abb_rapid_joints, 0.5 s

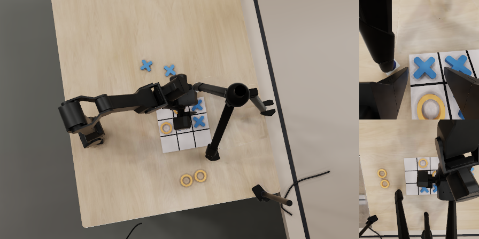R joints 15 92 37 3 12 14, 363 59 33, 64 -5 -77, -6 -100 1, 54. Camera 280 -189 1382, 2 15 -99, 99 -15 0
MoveAbsJ [15.0,92.4,37.3,3.3,12.5,14.1], vmax, fine, tool0;
g_MoveTo 53.9;

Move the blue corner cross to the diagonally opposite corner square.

MoveAbsJ [14.8,95.6,36.1,7.5,11.9,14.2], vmax, fine, tool0;
g_MoveTo 22.0;
